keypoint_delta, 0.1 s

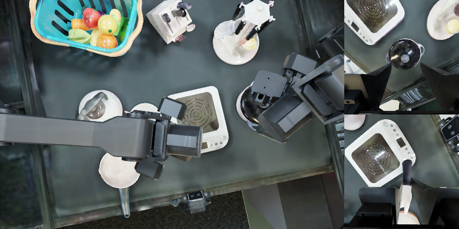R -11 621 -20, 21 98 -5, -37 3 -93, 14. L 244 567 71, 0 100 3, 40 -2 92, 65. Camera 702, 0 100 7, 100 0 0

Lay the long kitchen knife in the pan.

R450501445492501492505501518 L500500500502500504498500496
